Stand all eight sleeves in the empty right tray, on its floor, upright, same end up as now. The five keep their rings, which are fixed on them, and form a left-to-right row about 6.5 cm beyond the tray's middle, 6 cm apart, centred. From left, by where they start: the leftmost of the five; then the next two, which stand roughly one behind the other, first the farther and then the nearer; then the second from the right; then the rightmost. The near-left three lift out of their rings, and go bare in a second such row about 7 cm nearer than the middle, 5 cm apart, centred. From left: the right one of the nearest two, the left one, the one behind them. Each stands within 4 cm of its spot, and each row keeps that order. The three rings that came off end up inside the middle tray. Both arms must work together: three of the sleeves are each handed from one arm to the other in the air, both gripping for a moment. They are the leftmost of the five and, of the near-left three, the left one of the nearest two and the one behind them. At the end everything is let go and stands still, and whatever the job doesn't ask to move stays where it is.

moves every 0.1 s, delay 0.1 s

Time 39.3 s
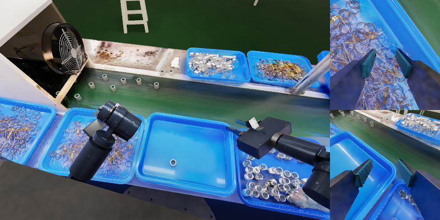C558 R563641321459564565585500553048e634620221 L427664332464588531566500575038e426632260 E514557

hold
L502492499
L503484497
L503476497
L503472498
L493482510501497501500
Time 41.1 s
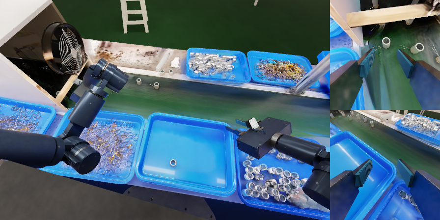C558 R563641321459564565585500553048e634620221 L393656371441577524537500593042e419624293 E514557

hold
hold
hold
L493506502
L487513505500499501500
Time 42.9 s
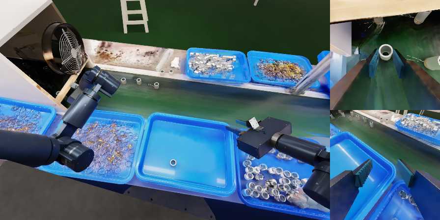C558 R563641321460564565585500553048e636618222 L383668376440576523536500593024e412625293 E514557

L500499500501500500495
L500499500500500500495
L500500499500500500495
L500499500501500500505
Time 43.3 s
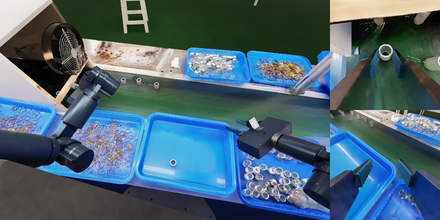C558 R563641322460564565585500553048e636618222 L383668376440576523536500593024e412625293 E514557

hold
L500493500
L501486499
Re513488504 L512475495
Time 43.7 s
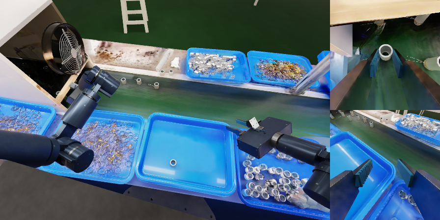C558 R563641322460564565585500553048e637617222 L382666375440576523536500593024e413625293 E514557

Re517484506 L523466492
L534469493500509499500
L541474495500518499500
R491501499500499500500e511486510 L545485498500527500500
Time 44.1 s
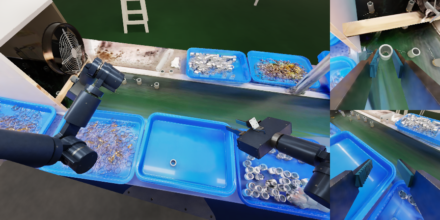C558 R563641321459564565585500553048e640614224 L396652373444576531548500588024e416625292 E514557

R482501498500497500500e510485515 L548494501500534500500
R470501497500493500500 L548497501501536500500
R458502495500491500500 L548497501501536500500
R455503494500491500500 L548497500500536499500
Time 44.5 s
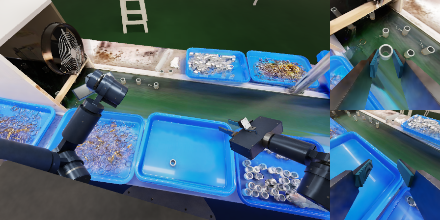C558 R550642320454564561580500560048e638613231 L418649373468576556587500550024e413630283 E514557

R456503494500492500500e489493527 L548497500500536499500
R455502494500492501500e489490529 L547496496500536500500e482505493
R456502495500491500500 L545495493500537500500e480503497
R456504494499491500500 L544495487500539499500
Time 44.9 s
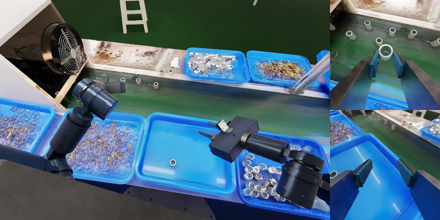C558 R530642318446563555571500570048e630612242 L438648372504576564600500494024e403633281 E514557

R456503495500491500500 L541495482500539499500
R456504495500491500500 L536495476500539499500
R456504494499491500500e481485529 L533495470499540499500
R457504494499492500500e482482531 L527495464499538500500
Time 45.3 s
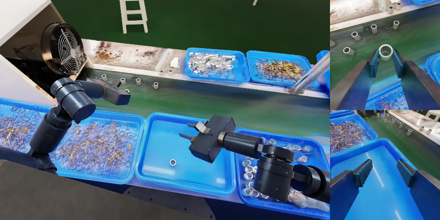C558 R510643316438563547561501580048e620611252 L455647361541577549578499437024e389631284 E514557

R458503496500492499500 L524494460500538500500
R458504495500491499500 L520495457500537500500
R458504495500491500500 L517495454499536499500
R462505495500493500500 L515495453499536499500
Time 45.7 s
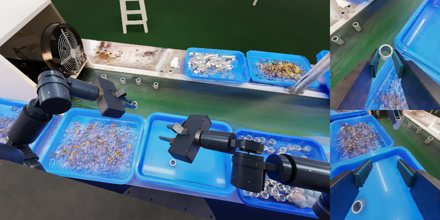C558 R490644313432563538549501587048e609606262 L464644342562577519530499405024e376625291 E514557

R466505496500493499500e479478521 L515495454500535500500
R478504498500495499500e487477519 L514495457500533500500
R489503500500498500500 L513494460500531500500
R498505501 L511495468500525500500
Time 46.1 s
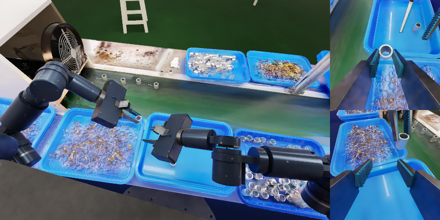C558 R478644312429563533542500591048e601601268 L470642324563576486479500402024e373618300 E514557

R504505501 L509496475500520500500
R505504502e504490506 L505497483500513500500
R505505502e504490506 L503498490500507500500
R506504503 L502499495500503500500
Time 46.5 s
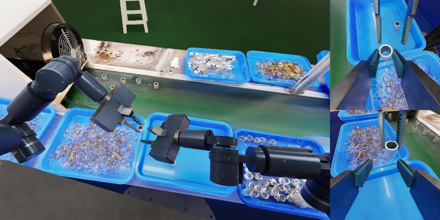C558 R477644311429563532542500591048e600600269 L472642316558577474459500409024e376615305 E514557

R506505502
R504503501
R502501501
hold
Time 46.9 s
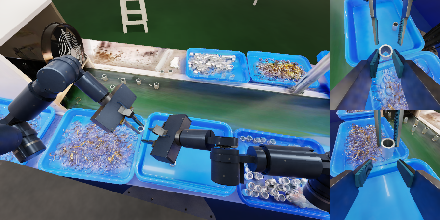C558 R478645312430563532542500591048e601599269 L473641316558577473459500409024e376615305 E514557

hold
hold
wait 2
R497500502
R494501504500500499500
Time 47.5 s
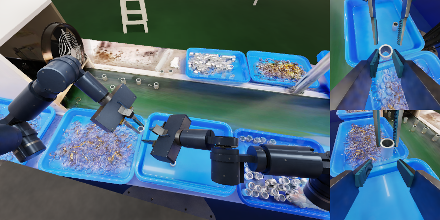C558 R479646312430563533543500590048e600598270 L473641316558577473459500409024e376615305 E514557

R492501506
R490500507
R492500506499499500500
R494500504
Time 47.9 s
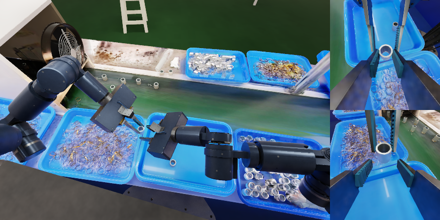C558 R475646315430564532542501591048e597597271 L473641316558577473459500409024e376615305 E514557

R497500502500500500471
R499500500500500500471
R500500500500500500489
hold
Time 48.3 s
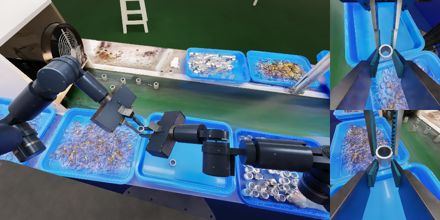C558 R474646315430564531542501591024e595596272 L473641316558577473459500409024e376615305 E514557

hold
hold
R500499500500500499506
hold
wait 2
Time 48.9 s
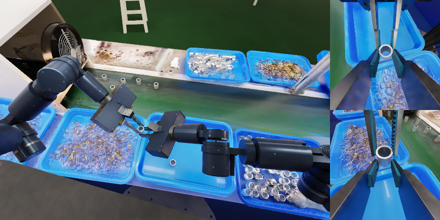C558 R474646315430565531542501591024e595595272 L473641316558577473459500409024e376615305 E514557

hold
L500500500500500500514
L500500500500500500514
hold
hold
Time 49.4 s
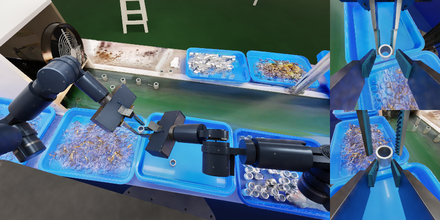C558 R474646315431565531542501591024e596596272 L473641316558577473459500409038e376615306 E514557

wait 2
R508501497 L495493503
R515502493 L490487505
R530504482500499501500 L486489516500491500500
R543506473 L485491526500483499500
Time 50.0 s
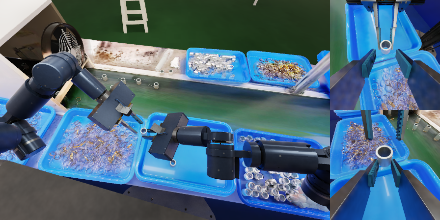C558 R481647310430565530540501592024e604598268 L470637319560576476463499407038e374615305 E514557

R551510468500499500500 L485499537500474499500
R554510463500498500500 L486506544500466500500
R553510464 L485509545501464500500
R551510466500498500500 L485509546501464499500
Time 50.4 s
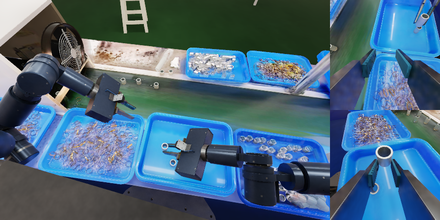C558 R503650295429564529539501592024e625602257 L463639337564577507510500401038e370619297 E514557

R542513472e543490474 L484509546500464499500
R533515478e533488480 L484508546500464500500
R519523488 L480508544501463500500
R506529497 L478508539501462500500
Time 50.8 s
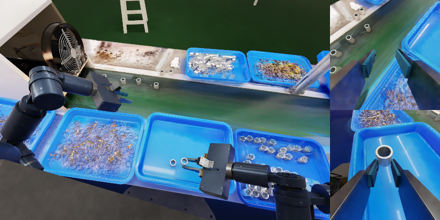C558 R517658286429564529538501593024e639602247 L455642358552575541563500422038e378626288 E514557

R501523499 L473508533501461500500
R500514499e499498503 L469508529501460500500
R500506499e501494507 L464508522501460500500
L461507517501461500500
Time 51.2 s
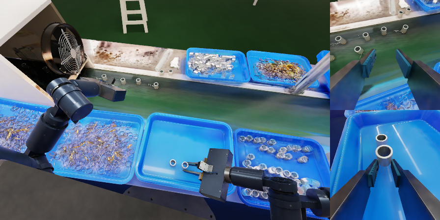C558 R517666285428564528537501593024e639604245 L441645371518574565596500473038e394632281 E514557

L457508510501461501500
L454507504501462501500
L453507500501463500506
L452507498501464500506
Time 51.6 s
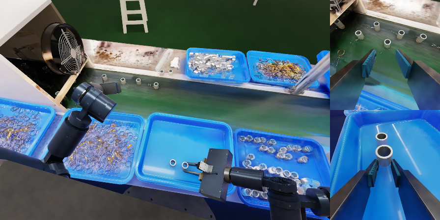C558 R517665285428564528537501593024e639603246 L421650373479574564595500531042e407633278 E514557

L452506497500464501500
Re501495505 L452506497500464501500
Re501495505 L455506497501467501500
L458505497500469501500
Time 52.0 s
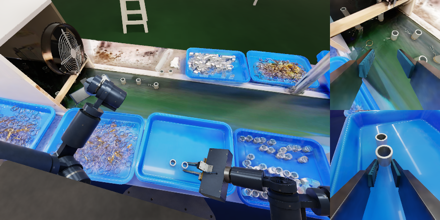C558 R517665286428564528537501593024e639602246 L400654372448573544565500576043e415630282 E514557

L467510500500478500500
L476514504500487500500
L484513504500494500500
L492510503
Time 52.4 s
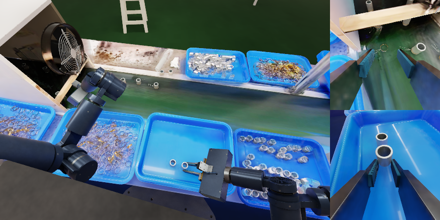C558 R517665286428564528537501593024e639602246 L390659372439573530545500590043e417627288 E514557

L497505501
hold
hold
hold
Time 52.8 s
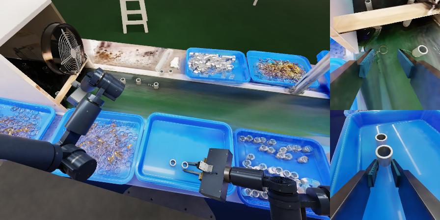C558 R517665286428564528537501593024e639602247 L389660373439573531545500590043e416627288 E514557

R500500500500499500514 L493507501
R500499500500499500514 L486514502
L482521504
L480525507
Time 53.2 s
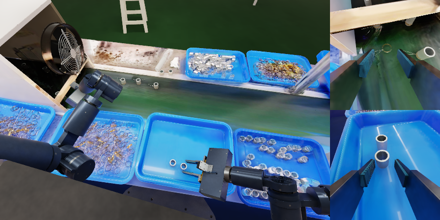C558 R517665286428564528537501593038e639601247 L384665374439573531545499590043e413628287 E514557

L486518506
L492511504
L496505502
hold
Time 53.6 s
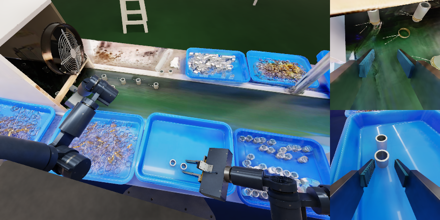C558 R517665286428564528537501593038e639601247 L380671376439573531545499590043e409629287 E514557

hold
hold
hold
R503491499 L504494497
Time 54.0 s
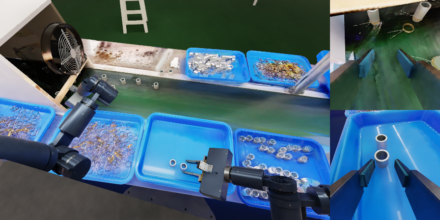C558 R517665286428564528536501593038e640600247 L380671376439573531545499590043e410629287 E514557

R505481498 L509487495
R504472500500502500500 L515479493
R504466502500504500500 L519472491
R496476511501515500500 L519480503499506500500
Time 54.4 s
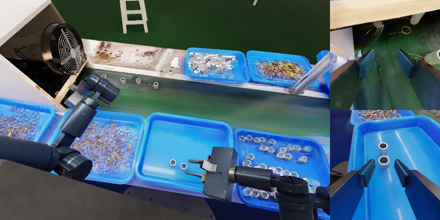C558 R518654285429564529539501592038e639600248 L384663372439573530544500590043e411629287 E514557

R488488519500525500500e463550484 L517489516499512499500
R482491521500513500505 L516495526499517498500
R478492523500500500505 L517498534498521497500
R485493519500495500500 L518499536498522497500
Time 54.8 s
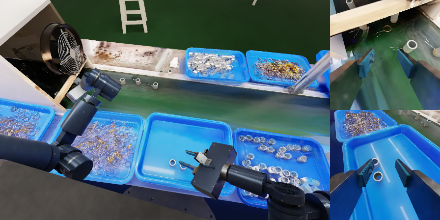C558 R512650295437565543557500582043e631606249 L393661383450576542566502575043e411628289 E514557

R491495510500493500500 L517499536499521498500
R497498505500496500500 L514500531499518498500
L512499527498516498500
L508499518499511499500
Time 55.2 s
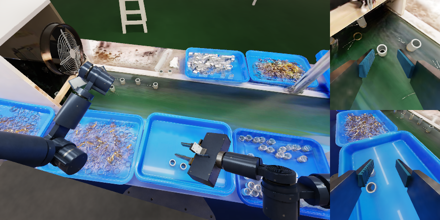C558 R510648298434564539551500586043e630602255 L400661396467578552585500553043e405626294 E514557

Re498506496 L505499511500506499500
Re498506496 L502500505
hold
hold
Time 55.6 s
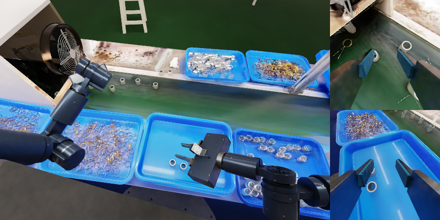C558 R510649298434564539551500586043e630603254 L401661399470579554587500548043e403625296 E514557

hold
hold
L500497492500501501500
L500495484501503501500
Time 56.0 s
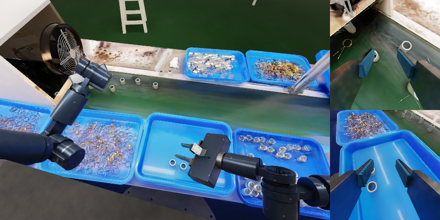C558 R510649297434564539551500586043e630603254 L401659399471578555588499548043e403626294 E514557

L500494475501505500500
L499493469501506501500
L499496477501504501500
L499498486
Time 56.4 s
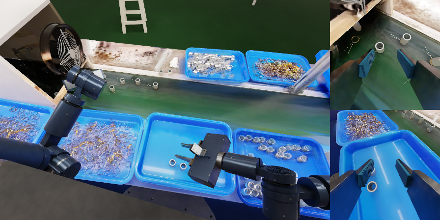C558 R510649297434564539551500586043e630603254 L401657388474577558591500541043e401630287 E514557

L500499493
hold
hold
hold
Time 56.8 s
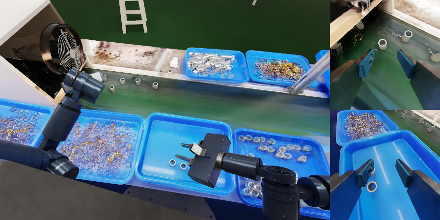C558 R510649297434564539551500586043e630603254 L401656387474577558591500541043e399631285 E514557

L494507504501501500500
L489514508
L488520514
L488524519
L491518515
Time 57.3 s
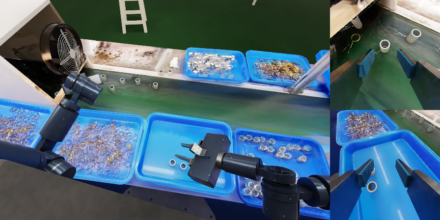C558 R510649297434564539551500586043e630603254 L396665392474577559592500540043e396631284 E514557

L495510511
L498504506
hold
hold
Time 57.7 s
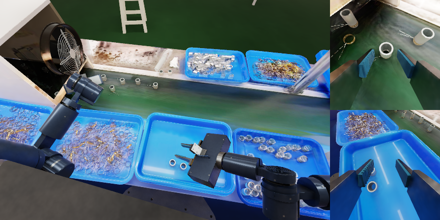C558 R510649297434564539551500586043e630603254 L394668394474577559592500540043e395630286 E514557

hold
L500499501
L499498503
L500498502500501500475
L500499501500501500475
L500500500500500500492
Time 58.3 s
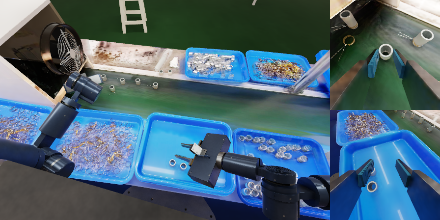C558 R510649297434564539551500586043e630603254 L394668395475577559592500540024e395630286 E514557

L500500500500500500494
L500500500500500500494
L500499500500500500495
L500500500500500500505
hold
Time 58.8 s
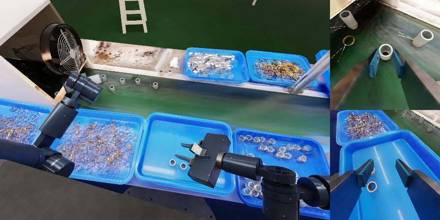C558 R510649297434564539551500586043e630603254 L394668395475577559592500540024e395630287 E514557

L500492500
L500484500
L503471496
L505460491500502500500
